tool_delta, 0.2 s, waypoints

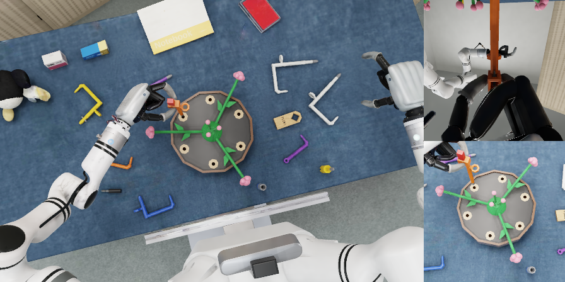R 384 758 226, -65 73 22, -16 -42 89, 100, tips -28 71 139, -35 165 137, -30 83 79, -44 83 63, -60 81 54. L -93 789 173, 100 1 -3, 3 1 100, 17, tips 16 99 117, 42 116 138, 32 81 77, 43 81 61, 56 86 48. Camera 1008, 0 99 10, 100 0 0

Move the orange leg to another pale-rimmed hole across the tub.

L509499501500500500483t500500500i500500500
